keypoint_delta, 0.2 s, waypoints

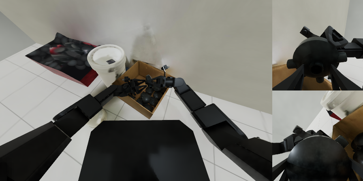R 83 402 305, -99 10 13, 16 80 57, 89. L 50 413 297, 94 -31 16, 13 -9 -99, 44. Base. Camera 755, -1 86 51, 100 1 0

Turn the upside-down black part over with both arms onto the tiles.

R514499499506535523494469475 L487502497500501495499502504 B500500500
